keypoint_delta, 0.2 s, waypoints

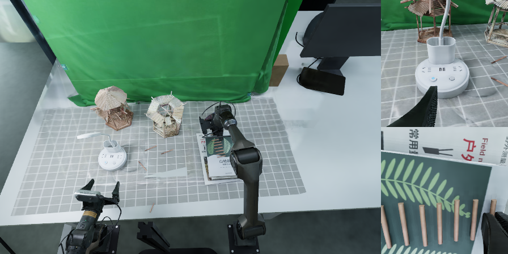R 148 969 578, -3 99 11, -20 -12 97, 3. L -332 885 281, 8 28 96, 100 1 -9, 100. Camera 1025, 2 84 54, 100 -2 0

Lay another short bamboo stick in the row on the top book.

R499499500505501484499498513 L500500500
